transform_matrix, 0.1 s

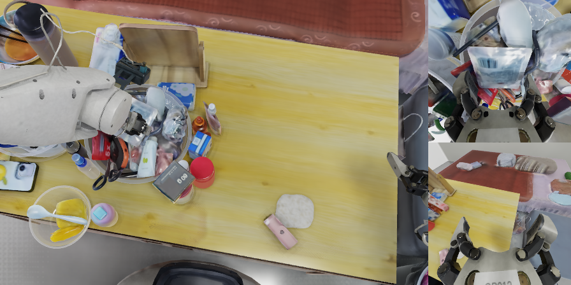R 456 -342 237, 92 26 -29, 28 -96 1, 126. L 462 255 99, 26 5 -96, -22 -97 -11, 105. Camera 172 2 890, 33 6 -94, 17 -98 0
right matrix: 0.272 0.276 0.922 0.456 0.091 -0.961 0.261 -0.342 0.958 0.013 -0.286 0.237; gripper: 0.126
left matrix: 0.940 -0.220 0.260 0.462 -0.240 -0.970 0.049 0.255 0.241 -0.108 -0.964 0.099; gripper: 0.105

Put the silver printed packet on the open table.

left matrix: 0.940 -0.221 0.261 0.464 -0.241 -0.969 0.050 0.255 0.242 -0.110 -0.964 0.093; gripper: 0.106
